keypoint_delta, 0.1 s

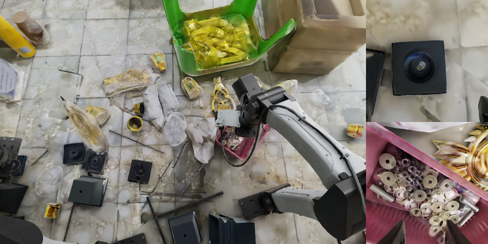R 205 674 188, 0 100 3, 6 -3 100, 37. L -592 684 71, -49 87 0, 2 1 100, 96. Camera 765, 0 96 29, 100 0 0

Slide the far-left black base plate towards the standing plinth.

R502505498499499499499502490 L500500500500500495500500504
